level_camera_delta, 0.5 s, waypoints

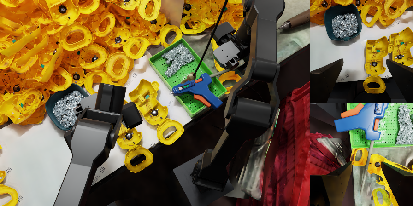R 230 717 370, -5 100 -6, -53 3 85, 58. L -138 702 176, -19 93 33, 89 2 45, 86. Camera 852, 0 95 32, 100 0 0

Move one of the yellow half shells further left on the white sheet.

R500500500500500500499 L553547491484497492500
